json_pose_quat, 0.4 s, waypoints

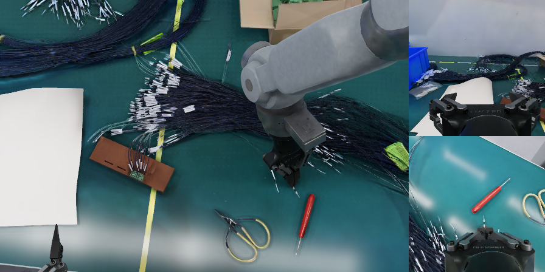R 302 -245 10, -41 -12 -90, -29 96 1, 2. L 300 219 166, 95 -16 -28, -16 -99 -1, 102. Camera 139 -37 970, 29 -6 -95, -21 -98 0
{"right": {"position": [0.302, -0.245, 0.010], "rotation": [0.217, 0.145, -0.965, 0.028], "gripper": 0.002}, "left": {"position": [0.300, 0.219, 0.166], "rotation": [0.047, 0.798, -0.068, 0.597], "gripper": 0.102}}

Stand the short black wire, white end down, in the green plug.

{"right": {"position": [0.319, -0.243, 0.053], "rotation": [0.215, 0.145, -0.965, 0.031], "gripper": 0.000}}
